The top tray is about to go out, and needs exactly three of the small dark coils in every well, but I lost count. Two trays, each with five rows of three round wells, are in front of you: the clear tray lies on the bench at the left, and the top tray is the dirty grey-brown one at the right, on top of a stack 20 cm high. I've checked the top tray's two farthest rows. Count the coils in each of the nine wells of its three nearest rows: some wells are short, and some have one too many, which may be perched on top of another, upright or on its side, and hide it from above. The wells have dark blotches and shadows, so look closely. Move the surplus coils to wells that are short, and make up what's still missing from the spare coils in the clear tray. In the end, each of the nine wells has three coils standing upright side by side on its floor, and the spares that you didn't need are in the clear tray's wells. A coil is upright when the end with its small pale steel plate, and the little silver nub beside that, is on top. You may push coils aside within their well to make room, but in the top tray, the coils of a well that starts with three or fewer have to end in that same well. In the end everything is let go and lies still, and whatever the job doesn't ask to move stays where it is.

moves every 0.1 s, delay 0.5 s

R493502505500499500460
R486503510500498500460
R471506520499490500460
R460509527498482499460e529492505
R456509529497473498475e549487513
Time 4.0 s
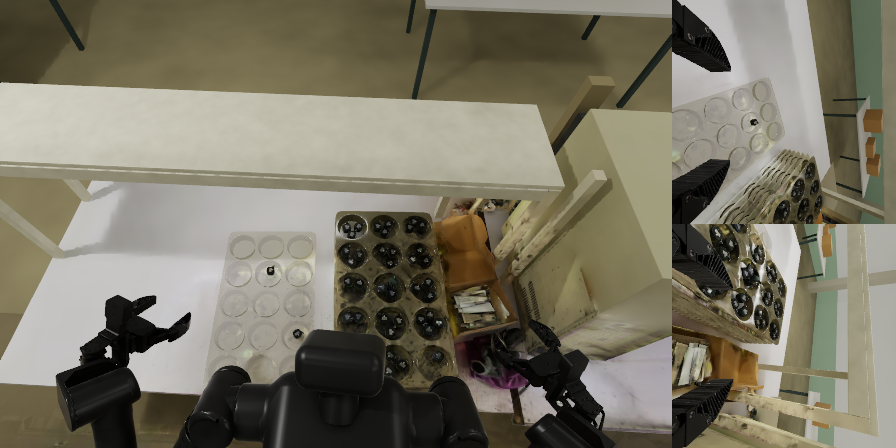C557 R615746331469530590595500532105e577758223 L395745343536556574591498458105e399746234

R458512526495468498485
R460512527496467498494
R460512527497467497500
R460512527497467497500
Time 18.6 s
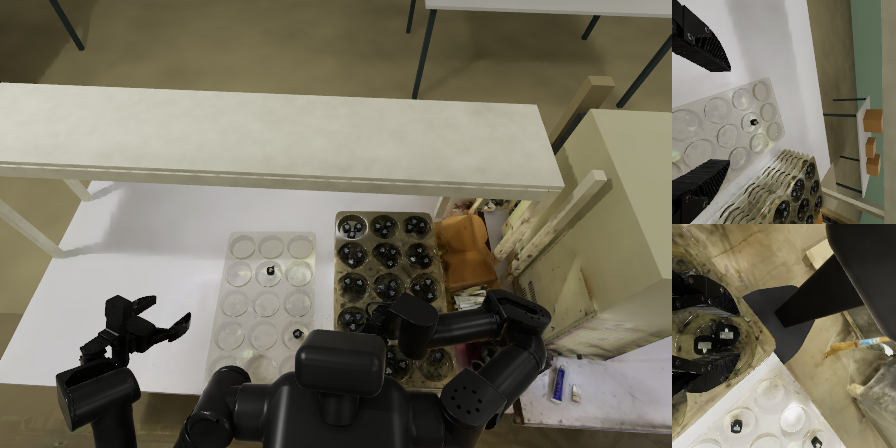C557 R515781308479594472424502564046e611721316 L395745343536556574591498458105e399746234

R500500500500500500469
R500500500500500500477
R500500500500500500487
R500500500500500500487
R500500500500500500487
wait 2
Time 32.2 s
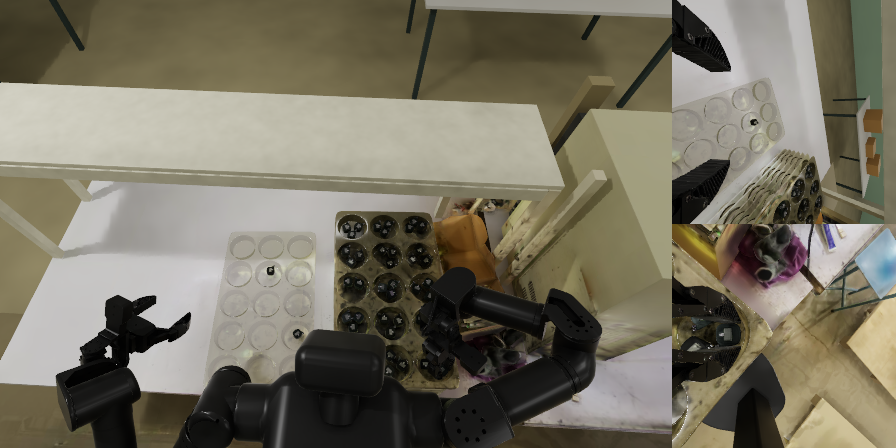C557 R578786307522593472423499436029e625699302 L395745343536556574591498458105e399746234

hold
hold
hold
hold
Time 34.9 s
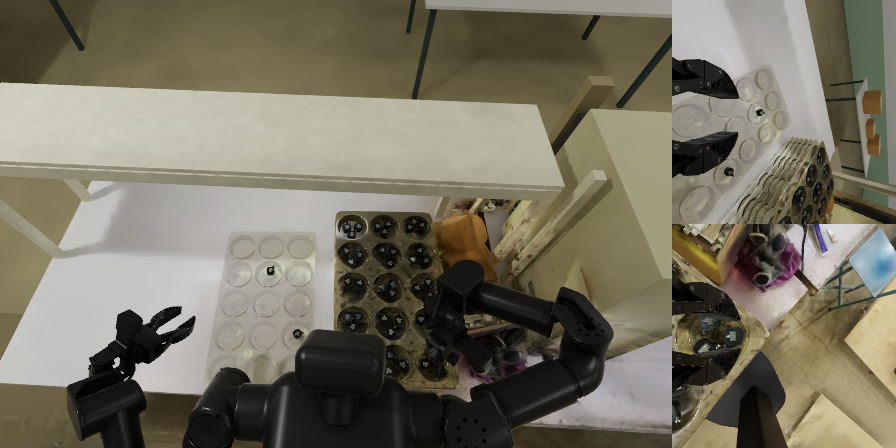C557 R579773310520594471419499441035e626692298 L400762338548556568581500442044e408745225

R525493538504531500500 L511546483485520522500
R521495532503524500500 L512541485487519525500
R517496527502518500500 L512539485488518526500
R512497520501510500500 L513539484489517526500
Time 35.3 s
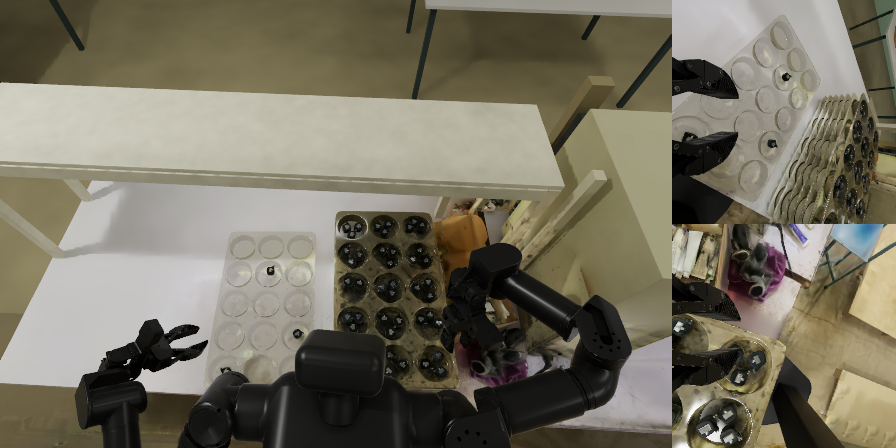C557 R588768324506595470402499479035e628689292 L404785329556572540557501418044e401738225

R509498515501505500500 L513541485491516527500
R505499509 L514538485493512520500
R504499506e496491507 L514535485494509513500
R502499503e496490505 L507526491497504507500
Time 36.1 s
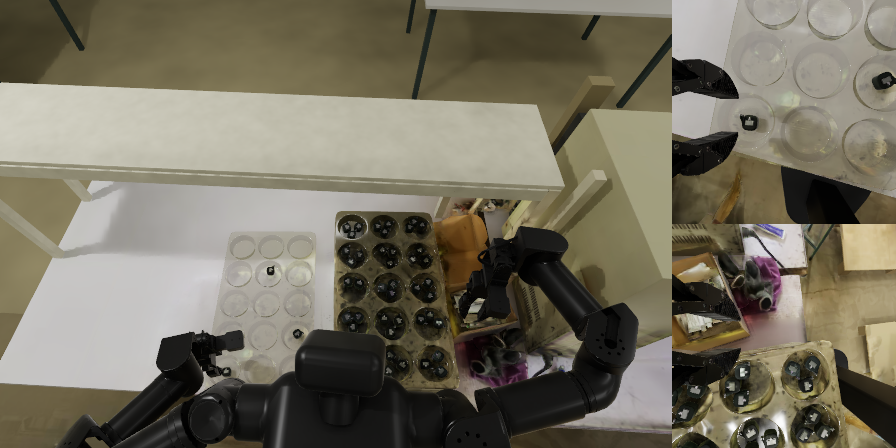C557 R598765342494597475402499518035e628688292 L409819319501600501518501402044e378723248

hold
hold
hold
L500505499
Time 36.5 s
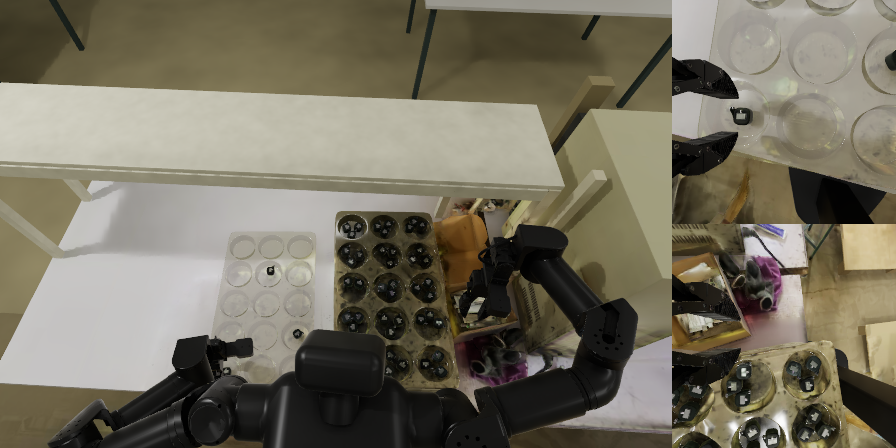C557 R599765342495597475402500518035e628686293 L411824318499600501516501401044e376724254

L500509499
L501514498
L501516499499499500500
L501516499
L500515501
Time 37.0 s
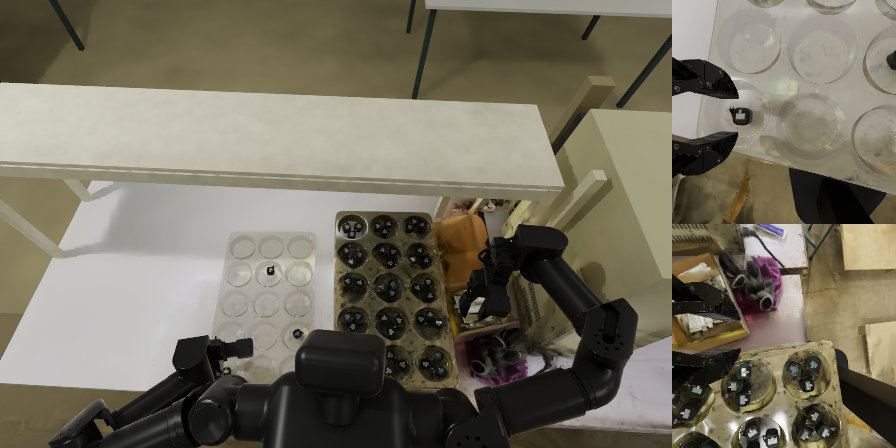C557 R599765342495597475402500518035e628686293 L410825318499600501516501401044e376724254

L500512500
L501510500
L501507500
L501505500
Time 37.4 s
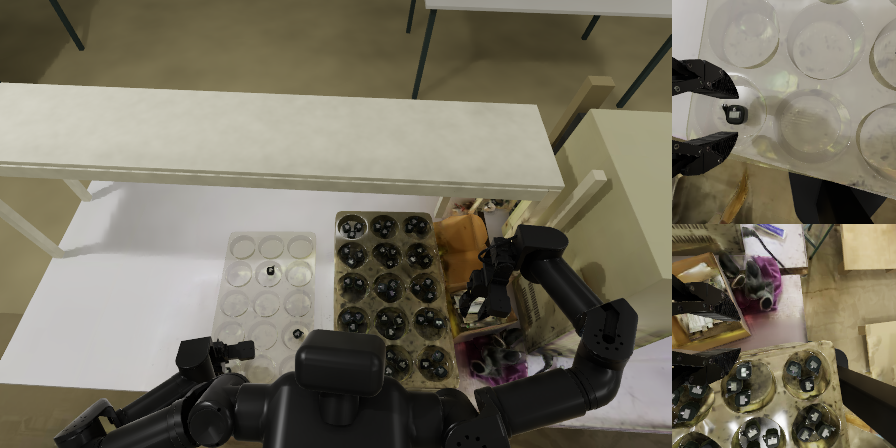C557 R599765342495597475402500518035e628686293 L411830317499600500517500402044e376727255

L501503500
hold
hold
hold
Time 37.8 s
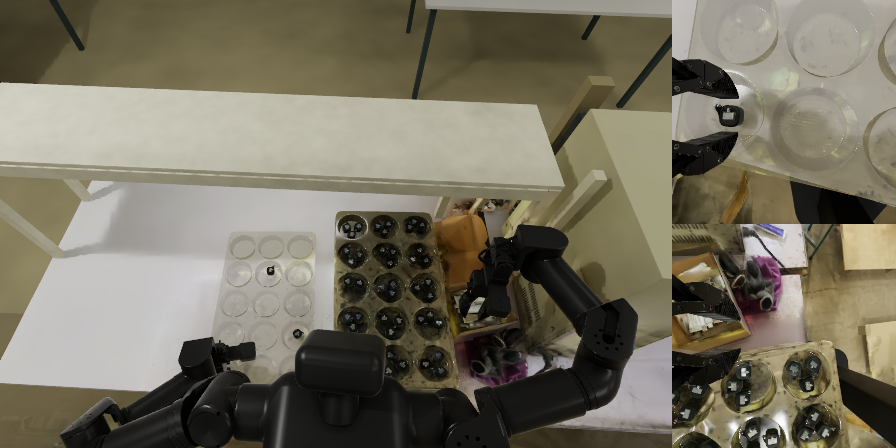C557 R599765342495597475402500518035e628686293 L410834318499600500517500401044e377729256

L501500500501500500472
L500500500501500500472
L501500499500500500479
L501500500500500500487
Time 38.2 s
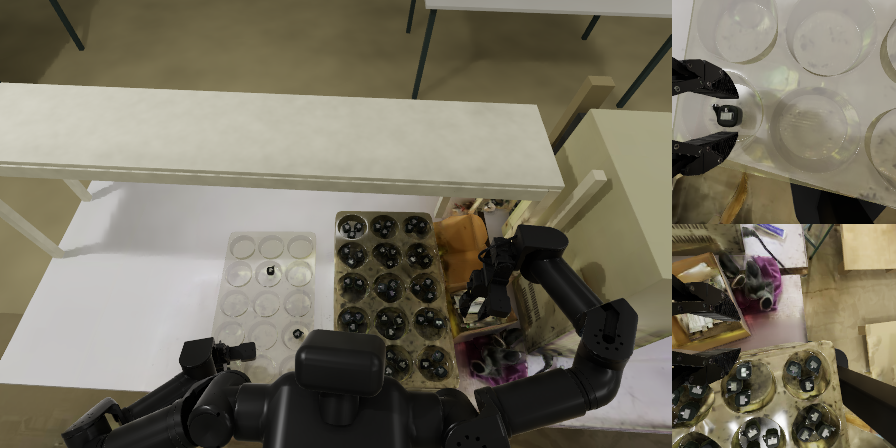C557 R599765342495597475402500518035e628686293 L410835318499600500517500401044e377729257

L501500500500500500487
L500500500500500500487
hold
hold
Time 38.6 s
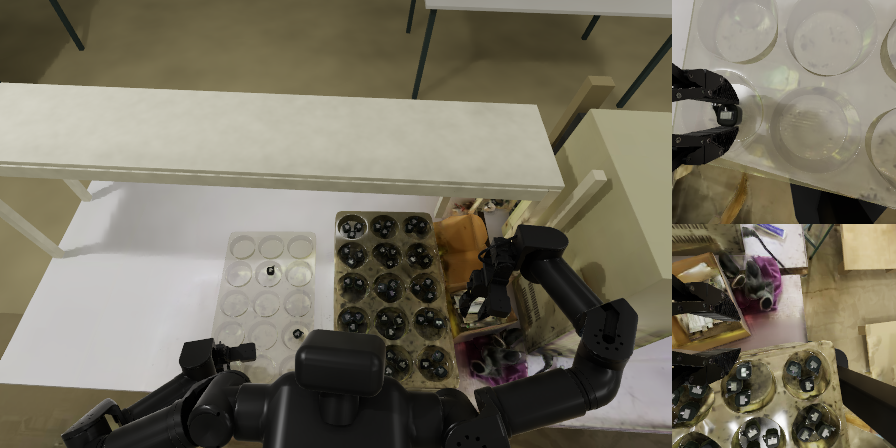C557 R599765342495597475402500518035e628686293 L410835318498600500517500402029e377729256

L500491500
L500483500
L499474501
L499470500
L504465503500502500490
L508461506
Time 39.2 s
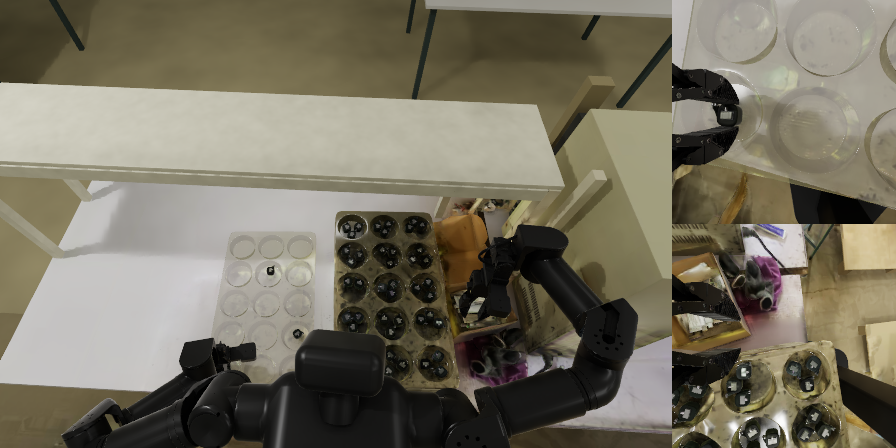C557 R599765342495597475402500518035e628686293 L411834317499600500518500402029e377728256

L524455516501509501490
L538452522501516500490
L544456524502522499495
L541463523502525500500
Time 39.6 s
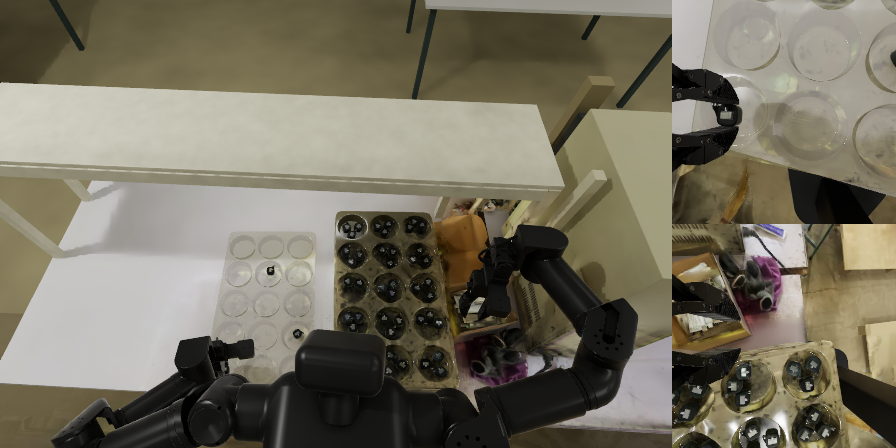C557 R599765342495597475402500518035e628686293 L412823317499600499517499401029e375723257

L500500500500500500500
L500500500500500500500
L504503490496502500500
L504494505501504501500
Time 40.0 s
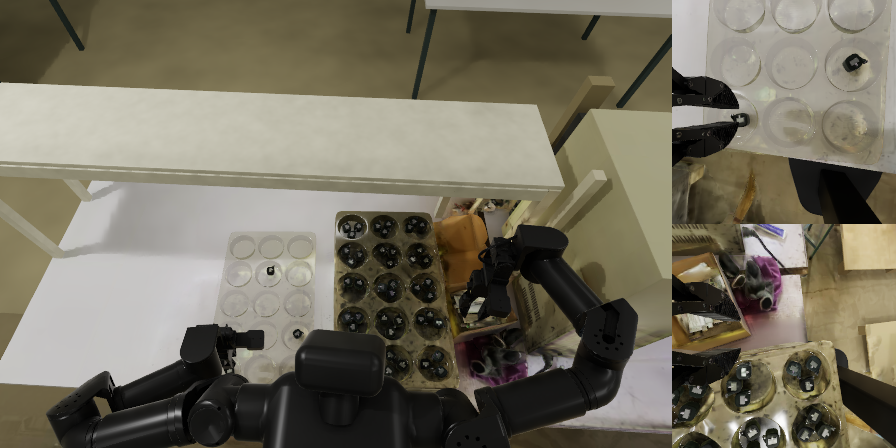C557 R599765342495597475402500518035e628686293 L425805324499600500497500400016e372718268

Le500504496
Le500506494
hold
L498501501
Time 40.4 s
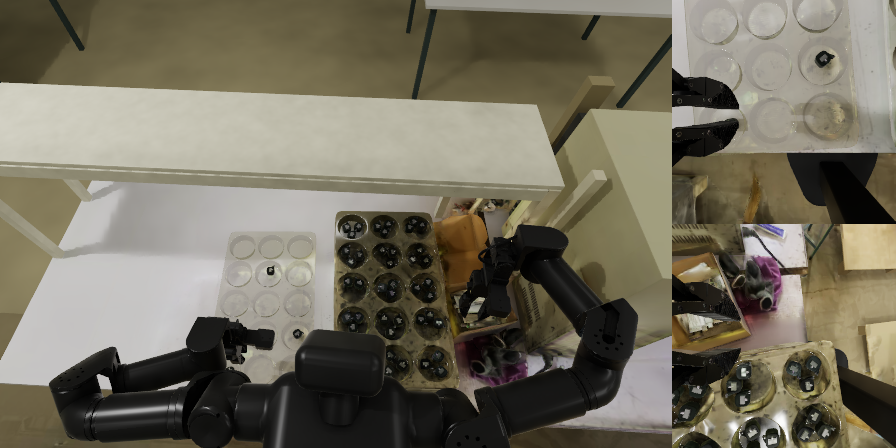C557 R599765342495597475402500518035e628686293 L430802325500600499488499401016e371713277

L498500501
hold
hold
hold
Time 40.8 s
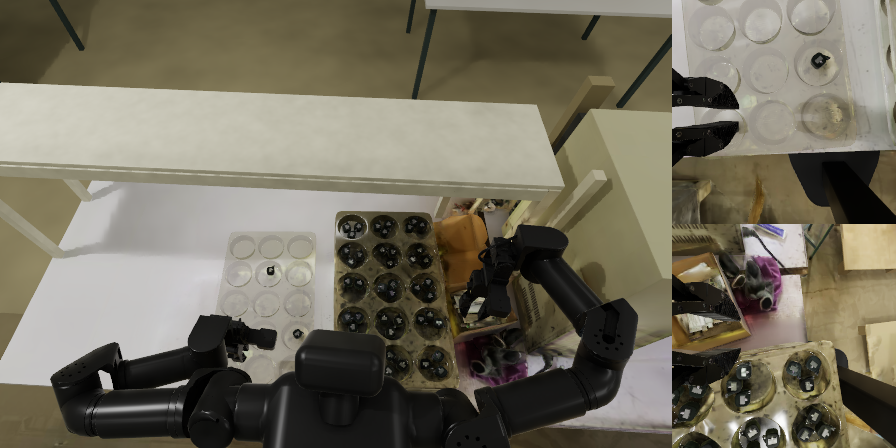C557 R599765342495597475402500518035e628686293 L430802324500600499488499401016e371713279

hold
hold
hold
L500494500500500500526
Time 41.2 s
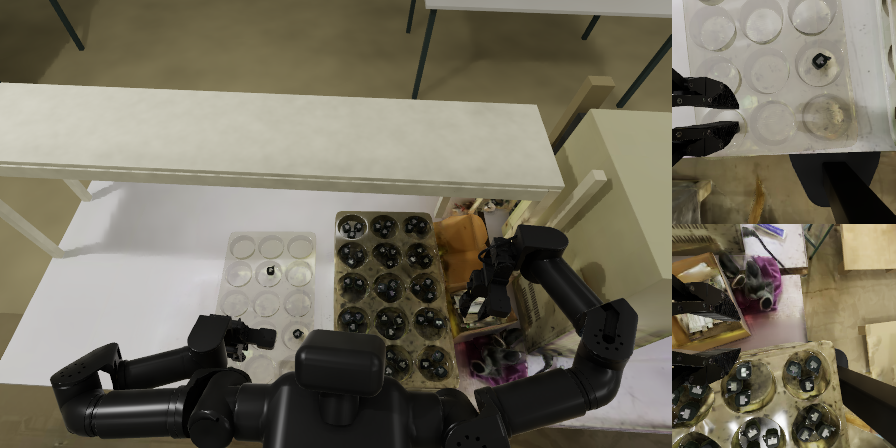C557 R599765342495597475402500518035e628686293 L430802325500600499488499401016e371713279

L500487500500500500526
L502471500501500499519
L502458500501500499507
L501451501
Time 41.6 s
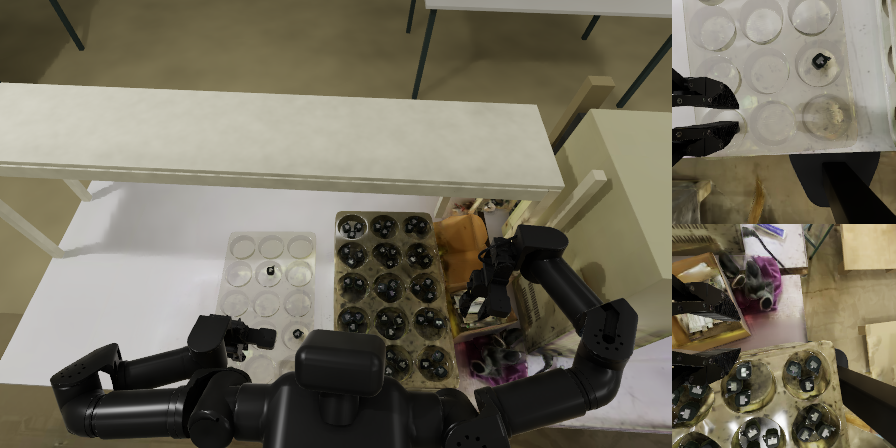C557 R599765342495597475402500518035e628686293 L430802325500600499488499401016e371714277

L501448503
L496461502502499500500
L490474501e502501481
L486495496501497500500e503500472
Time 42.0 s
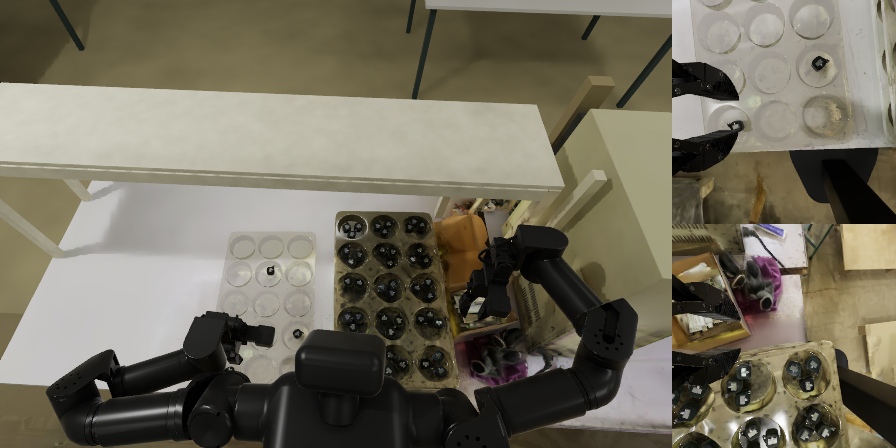C557 R599765342495597475402500518035e628686293 L429791324500600498488498401040e371715273

L483509494501495500500
L482531491500491500500
L481546491500488501500e503496481
L483559487498487501500e501495493
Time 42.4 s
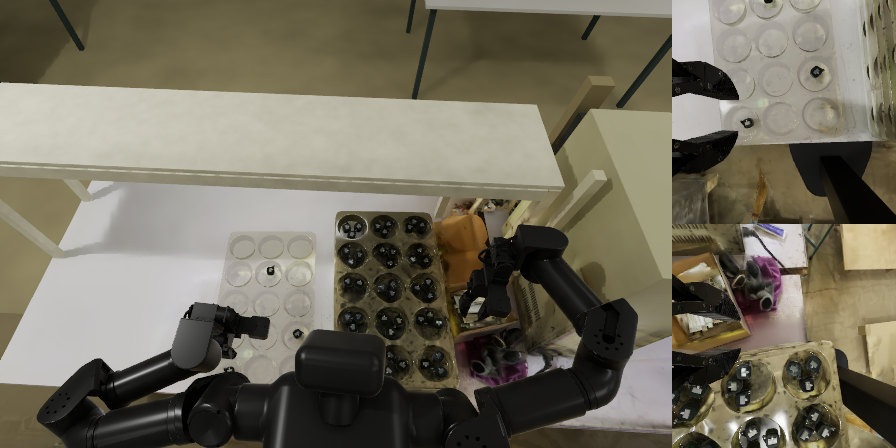C557 R599765342495597475402500518035e628686293 L428775324500600499489499401041e372717266

L484564487498486501500
L487564488498486500500
L490561490498487500500
L493549494499492501500
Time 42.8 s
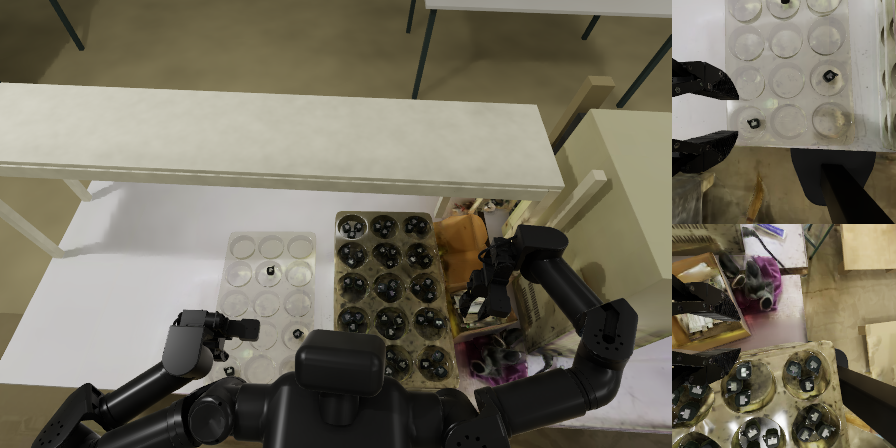C557 R599765342495597475402500518035e628686293 L420786323500600502501502400041e373718256

L496538496499496501500
L498525498
L499517500
L500510501
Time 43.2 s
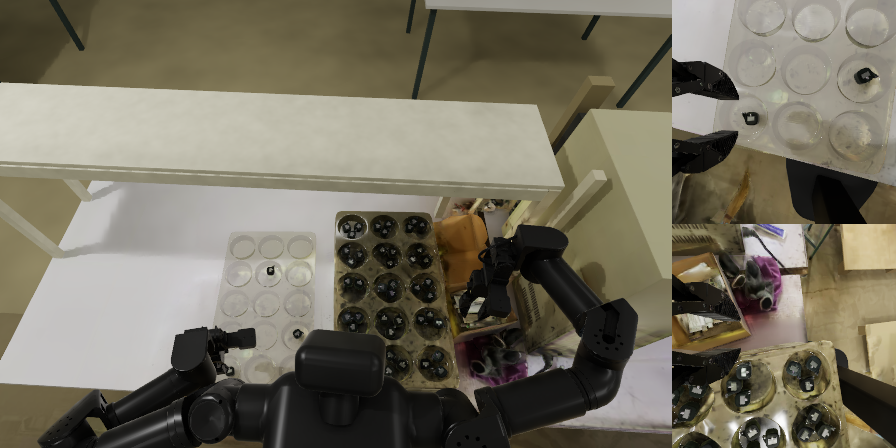C557 R599765342495597475402500518035e628686293 L414811319499600501521501402041e374720256

L500507500
L501503500
hold
hold
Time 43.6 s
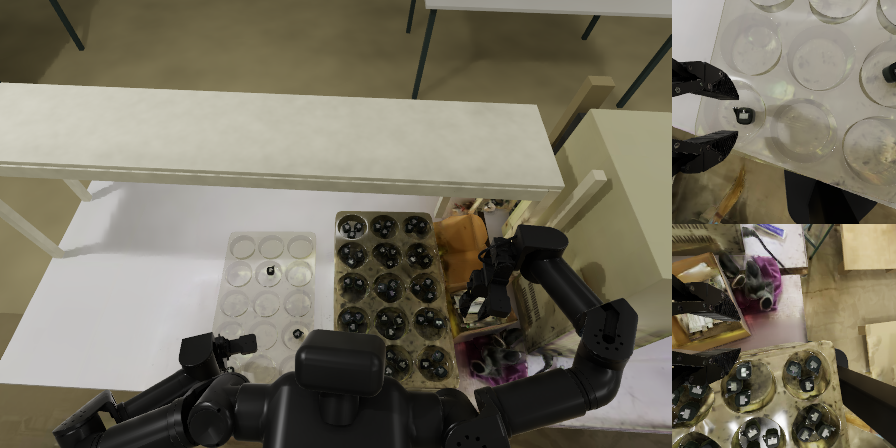C557 R599765342495597475402500518035e628686293 L413823318498600500524501403041e375725258

hold
hold
L500505500
L500510499
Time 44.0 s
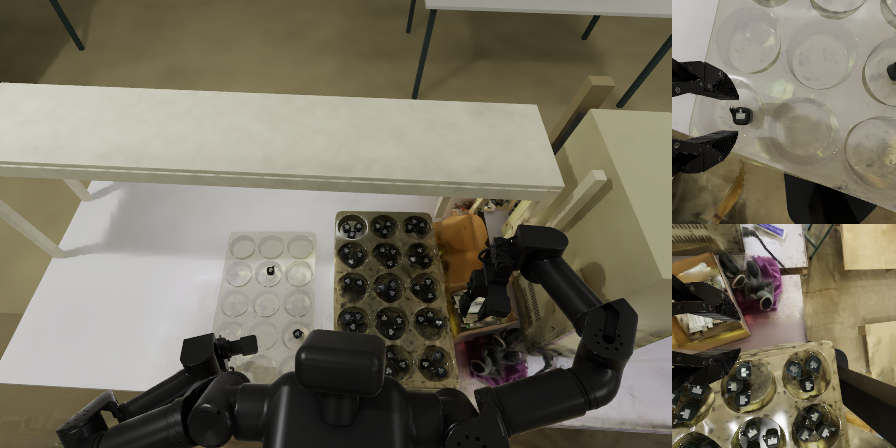C557 R599765342495597475402500518035e628686293 L413825318498600500524501403041e376727258

L500515499
L501517499
L500514500
L500511500
L500508501
L500506500
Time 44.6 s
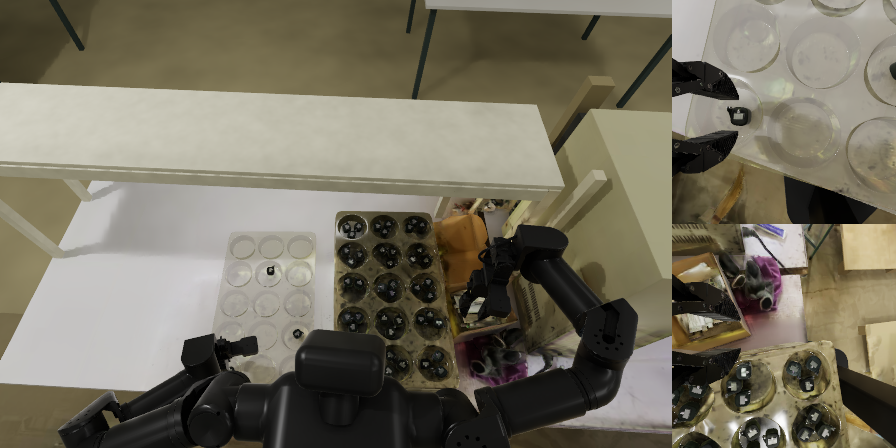C557 R599765342495597475402500518035e628686293 L413828318498600501524501403041e376728258

L500503500
hold
hold
hold
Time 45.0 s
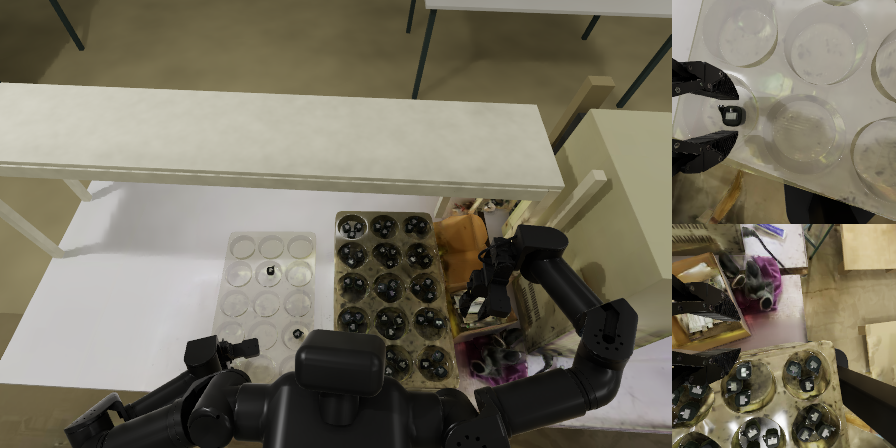C557 R599765342495597475402500518035e628686293 L413833318498600500524501403041e377730258

L500500501500499499474
L500500501500499499474
L499500500500500500481
L500500499500500500488
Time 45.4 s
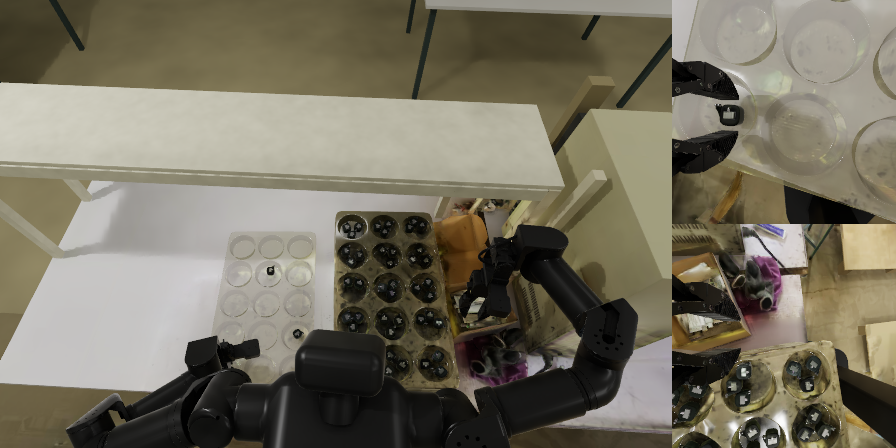C557 R599765342495597475402500518035e628686293 L413834318498600500524501403041e378731258

L500500499500500500488
L500500499500500500488
L500492499
L500484500
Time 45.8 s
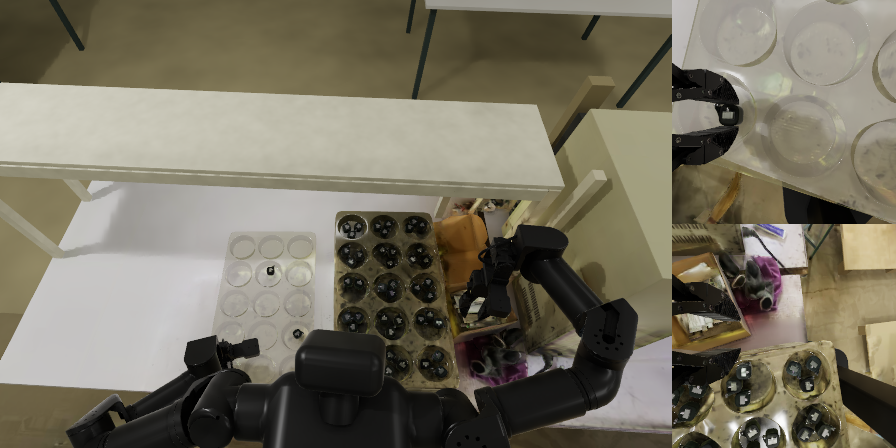C557 R599765342495597475402500518035e628686293 L413834318499600500525501403029e378731258

L500474502
L500469502
L505464504500501500490
L509461507500502500490
L523456515502509500490
L535454520502514500490
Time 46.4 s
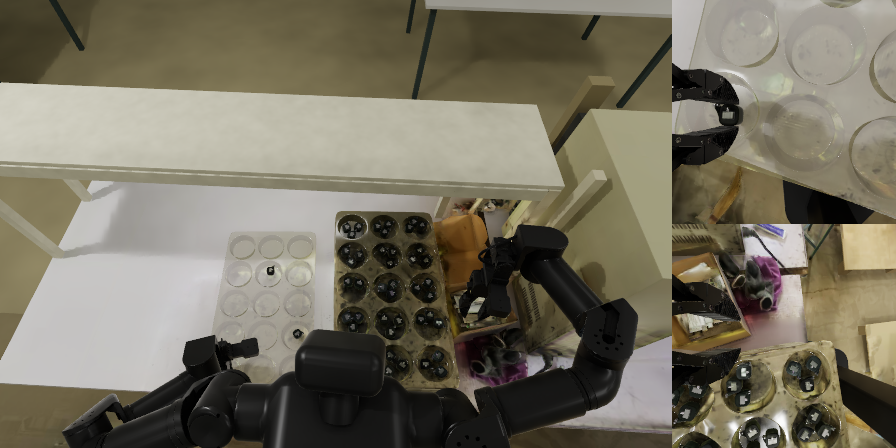C557 R599765342495597475402500518035e628686293 L413828318499600500525500403029e376728258

L539459522501518499490
L536465522501520499490
L538466524502523500490
L544465526502527500490
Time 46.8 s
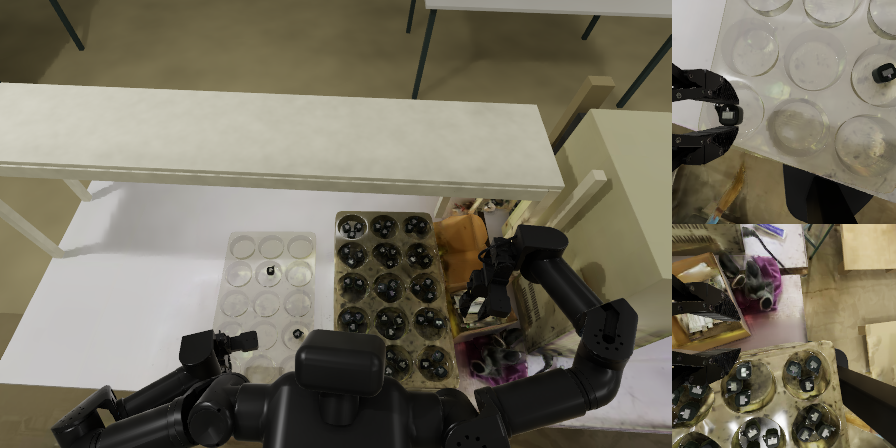C557 R599765342495597475402500518035e628686293 L417813319498600499521499402029e374722264

L551464528501529499490
L550465531502528498490
L549468531503526498490e518497562
L548469531503526499490e520482568
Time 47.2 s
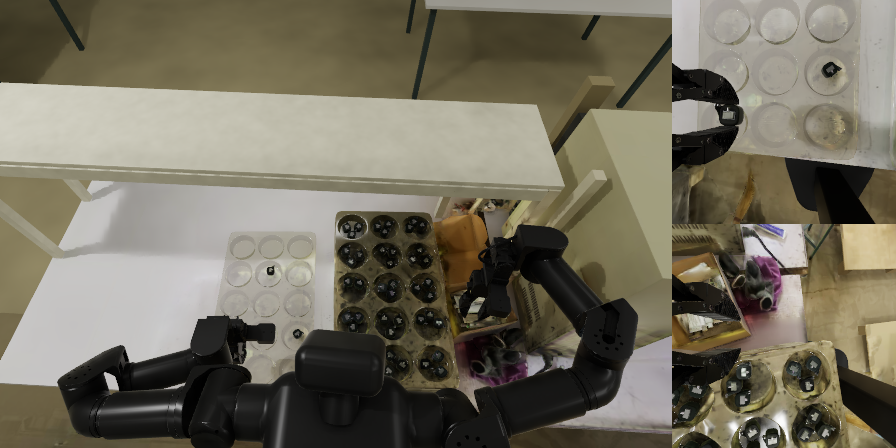C557 R599765342495597475402500518035e628686293 L432798326499600499494499400029e374721282

L551470532502529500490e527482567
L553470535503529500490
L553475534503528500490
L554480532501527500490
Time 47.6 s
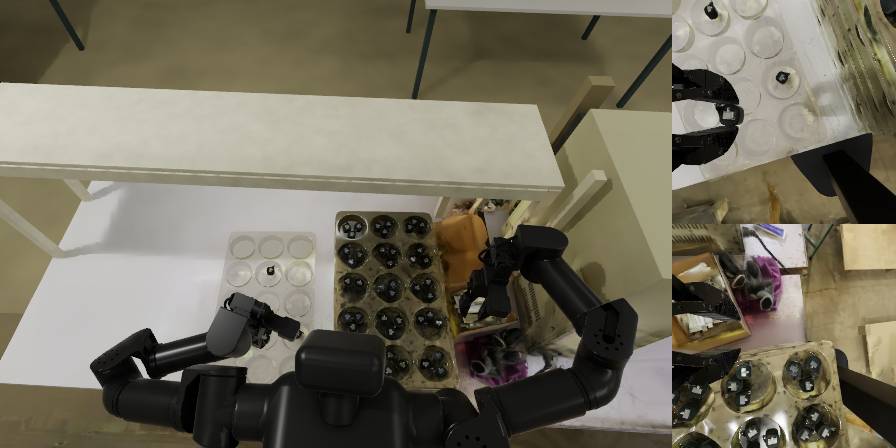C557 R599765342495597475402500518035e628686293 L452786335501600498456499410029e382730298

L555486532501527500490
L556491532501527499490
L558497532500524499490e551481536
L559500533500520500490e555476534
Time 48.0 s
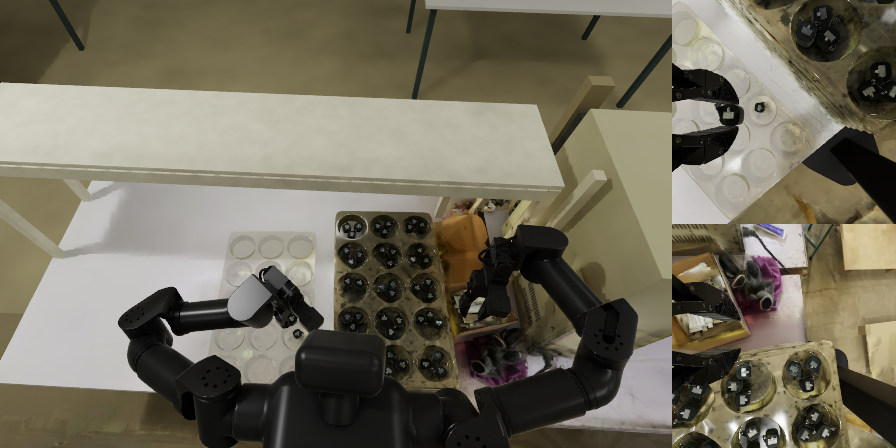C557 R599765342495597475402500518035e628686293 L474775346501600498423500436029e395726321

L548503529501513501490
L540506523501507501490
L526508515
L517508509e515484507
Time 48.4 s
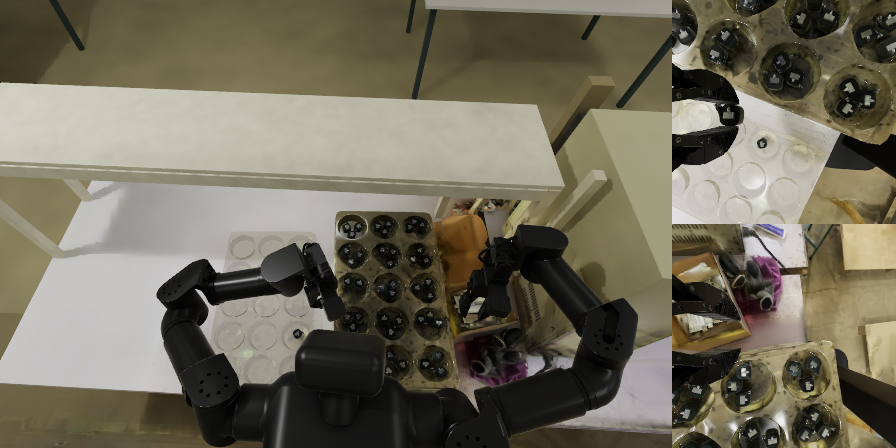C557 R599765342495597475402500518035e628686293 L498772357502600497404501471029e414723337

L507508505e505480505
L501505505
L500502503
hold
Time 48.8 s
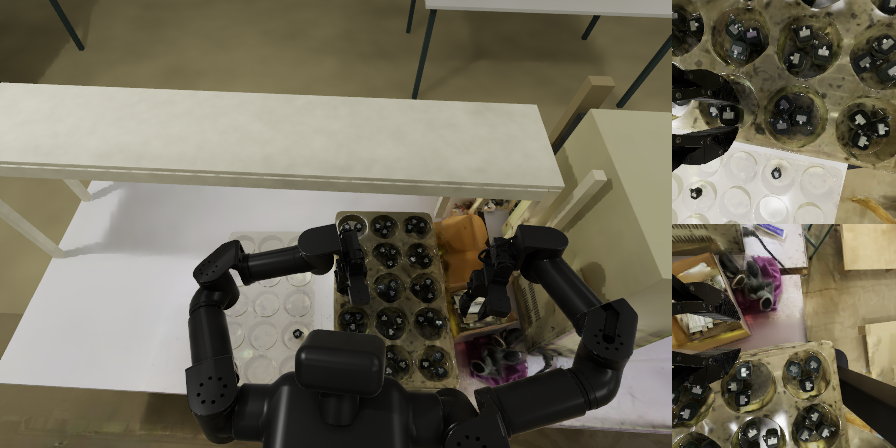C557 R599765342495597475402500518035e628686293 L515774366500600498401500484029e430718344

hold
hold
L501504500
L501508500
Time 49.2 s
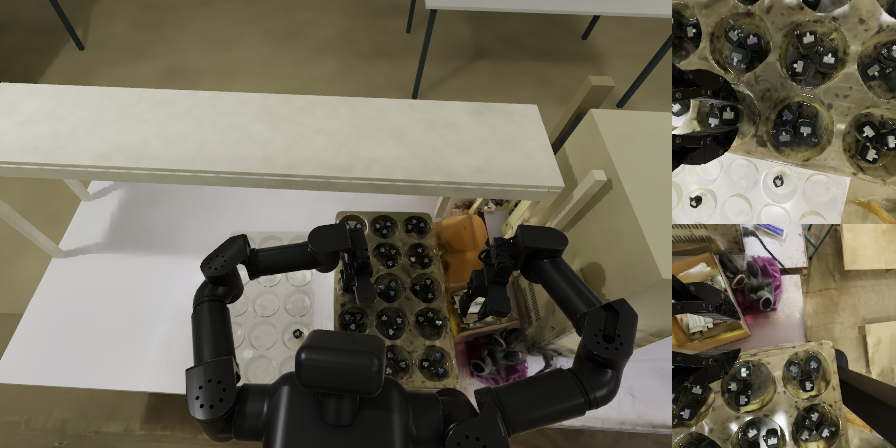C557 R599765342495597475402500518035e628686293 L516777367500600498401500484029e433714346

L500514499
L500516499e499495501
L500516498e499494501
L498514501
L499512501
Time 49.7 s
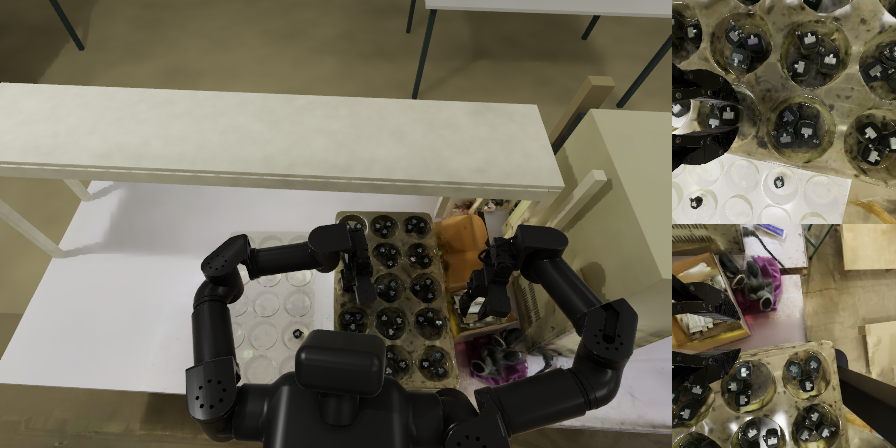C557 R599765342495597475402500518035e628686293 L517778368500600499401500484029e433714346

L500510499
L500507499
L500505499e499496501
L500503500e499495501
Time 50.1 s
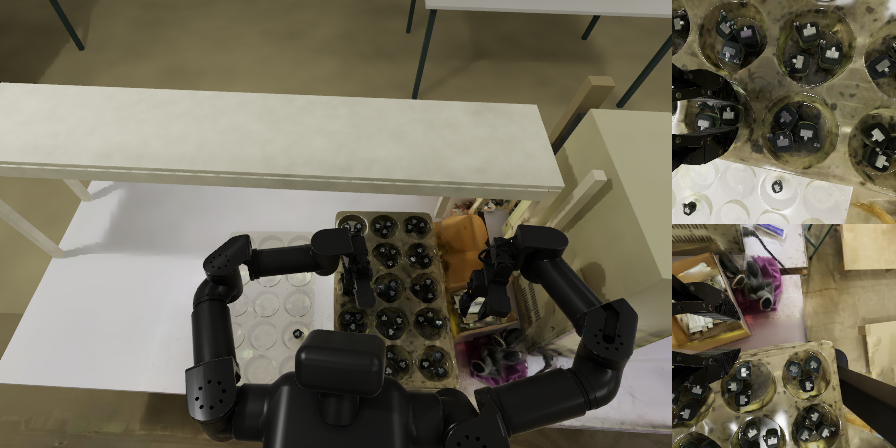C557 R599765342495597475402500518035e628686293 L517784367500600499401500484029e434714346

hold
hold
hold
L500501500500500499514
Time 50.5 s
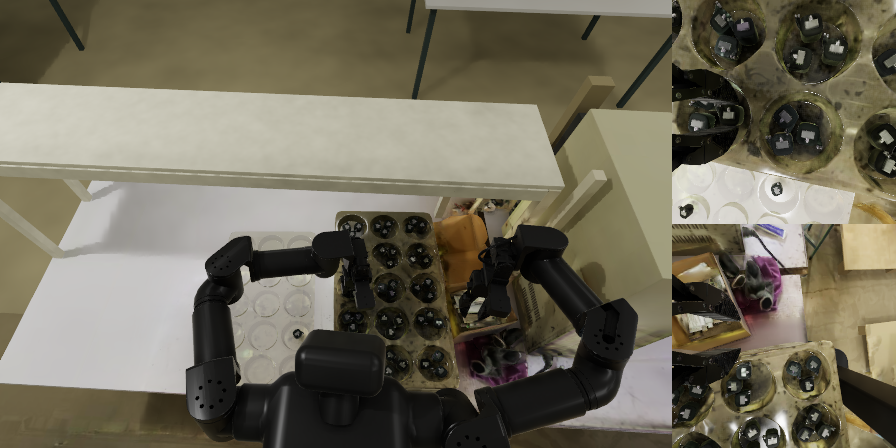C557 R599765342495597475402500518035e628686293 L517788367500600498401500484029e434715346

L500500500500500499513
L499500500500500500510
hold
hold
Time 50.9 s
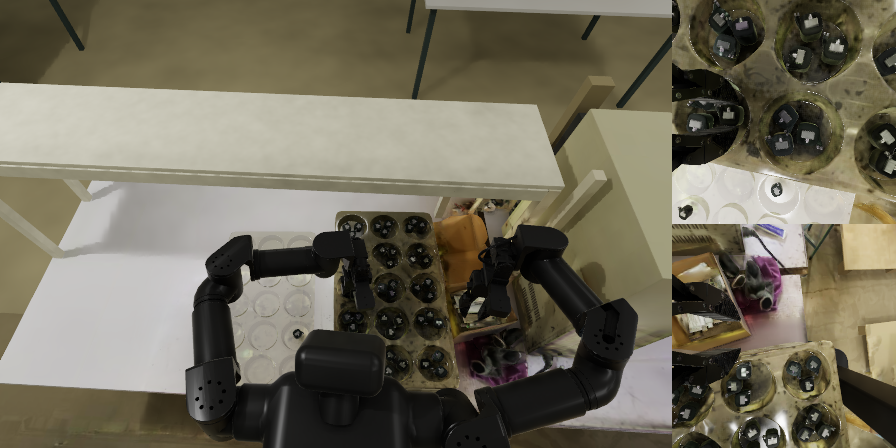C557 R599765342495597475402500518035e628686293 L517788367500600499401500484029e434714346

hold
hold
L500492500
L500484500
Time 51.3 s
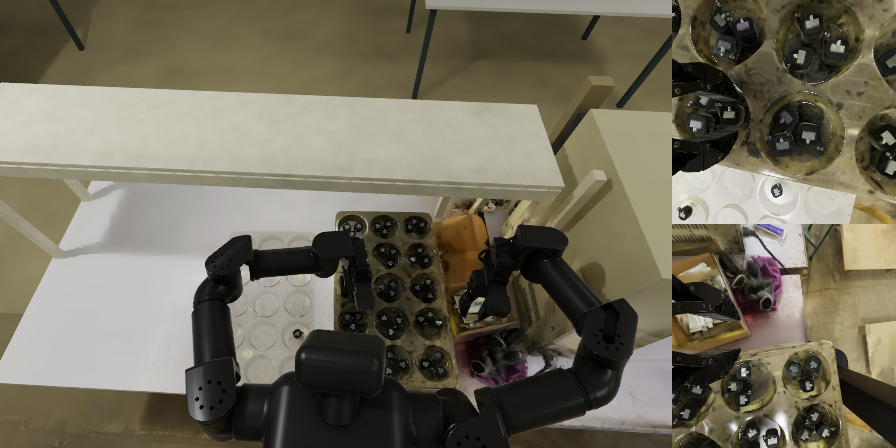C557 R599765342495597475402500518035e628686293 L517788368501600499401500484040e434714346

L500473501
L500468502
L488469501
L477472499
L457476496e458480490
L444479492e446480483
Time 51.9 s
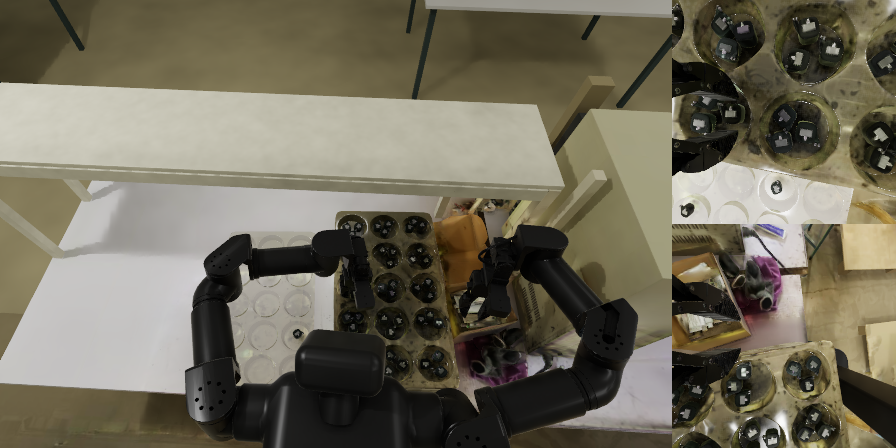C557 R599765342495597475402500518035e628686293 L517782367500600498401500484040e432712346

L437484493
L439489491
L452492493
L464494495
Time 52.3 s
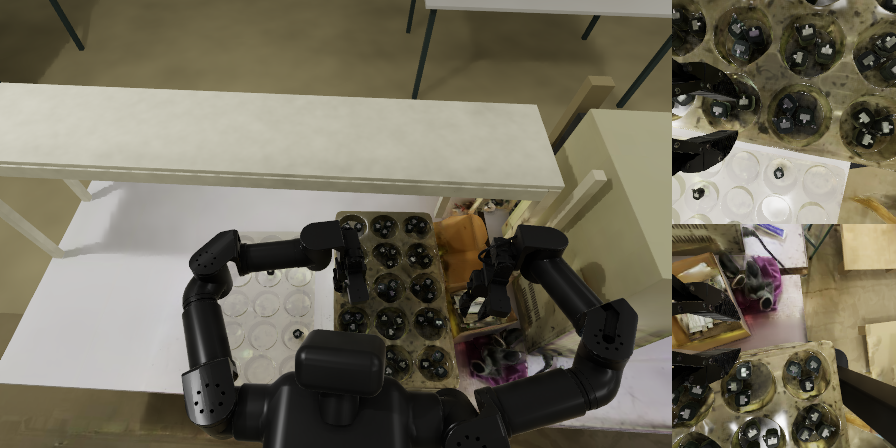C557 R599765342495597475402500518035e628686293 L507771365501600498401501484040e422707344

L480496496
L489497499
L496498499
L498498500e499493499
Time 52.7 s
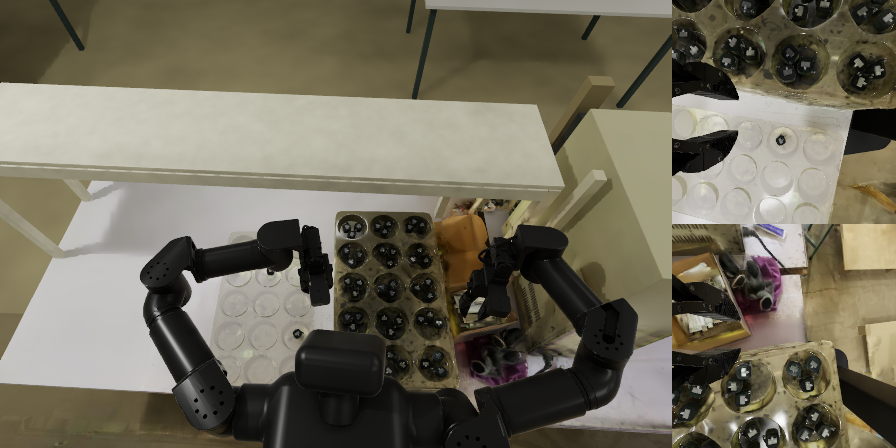C557 R599765342495597475402500518035e628686293 L483767363501600498401500484040e404702336

Le500493500
hold
hold
hold
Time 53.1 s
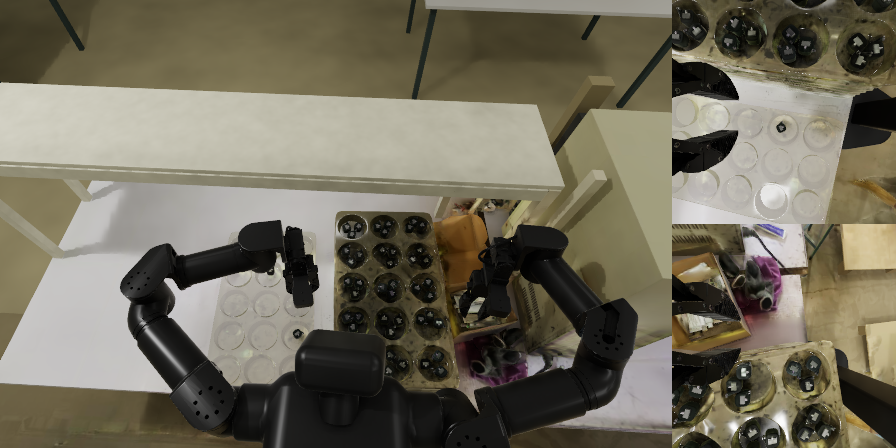C557 R599765342495597475402500518035e628686293 L477766362501600498401500484040e397701331

hold
hold
hold
hold
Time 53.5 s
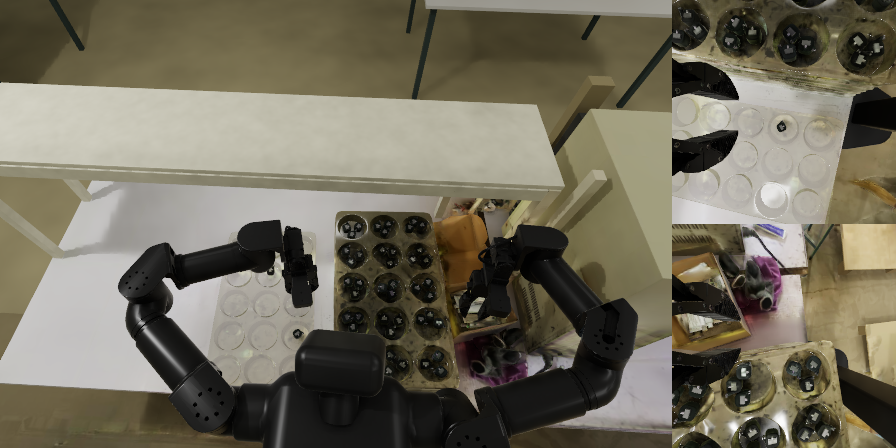C557 R599765342495597475402500518035e628686293 L477766362501600499401500484040e397700331

hold
hold
hold
hold
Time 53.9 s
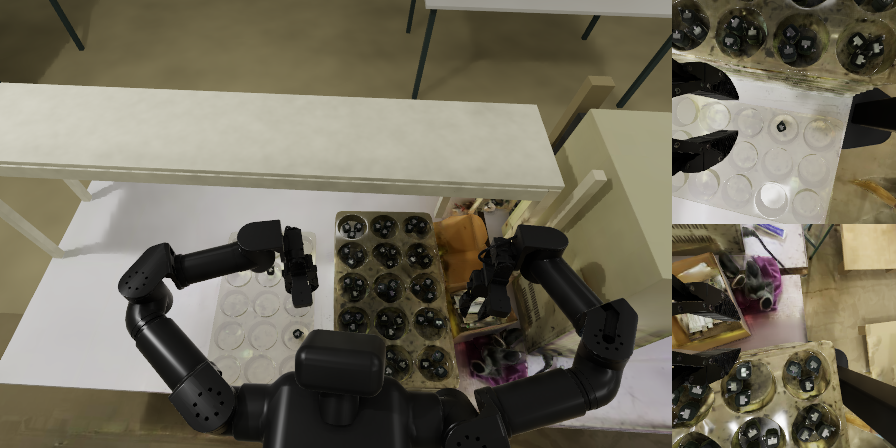C557 R599765342495597475402500518035e628686293 L477766362501600499401501484040e397700331

hold
hold
hold
hold
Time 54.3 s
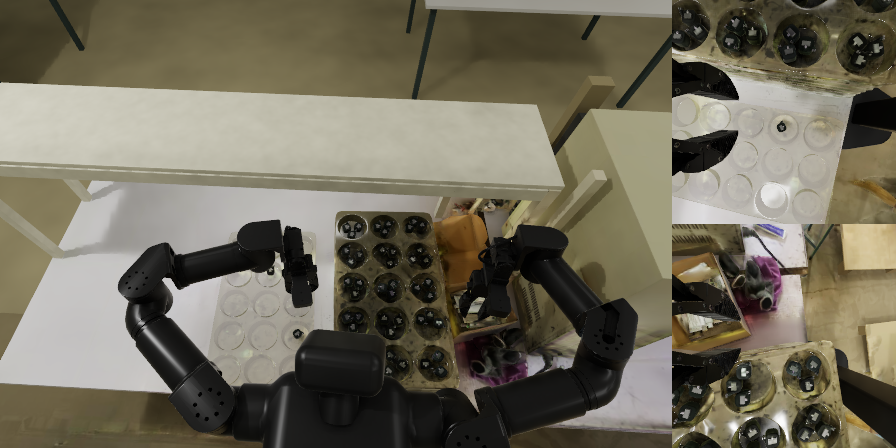C557 R599765342495597475402500518035e628686293 L477766362501600499401501484040e397700331

done
